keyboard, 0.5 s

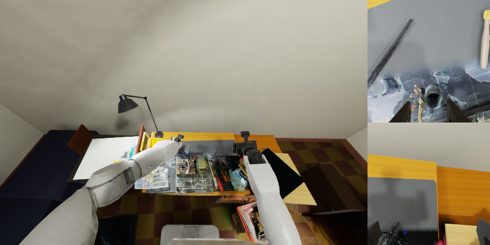R 377 737 429, 13 63 76, 98 -19 -1, 89. L -36 918 472, 8 96 27, 96 0 -29, 32. Base. Camera 966, 0 77 63, 100 0 0

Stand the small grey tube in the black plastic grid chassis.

L> d7 f12 w1 z8
